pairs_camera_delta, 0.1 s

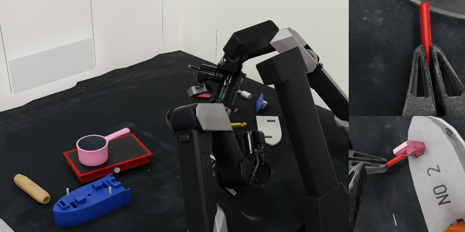R 107 43 1453, -35 89 -31, -29 21 93, 93. L 147 162 1378, -25 18 95, 61 -73 30, 7. Camera 843, 0 -87 -49

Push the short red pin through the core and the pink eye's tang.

R: position x=+0 y=+0 z=+0 grip=+1 | L: position x=+2 y=-2 z=+6 rotation rx=+1.1 ry=-0.4 rz=-0.4 grip=-7
